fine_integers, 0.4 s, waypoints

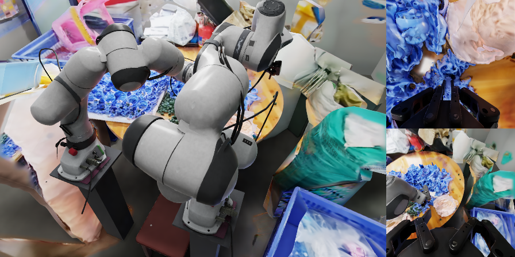R 354 -358 408, 50 3 -87, 1 -100 -2, 88. L 463 -115 47, 0 0 -100, -93 -36 0, 18. Camera -492 -427 920, 66 26 -71, 37 -93 0
35378,-35785,40796,-30096,-100,-8085,8837,46329,-11468,4728,25874,-17787,65,1777

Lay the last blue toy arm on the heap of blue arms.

35376,-35787,40797,-30096,-99,-8084,8840,46504,-11882,4279,26132,-17352,-74,22
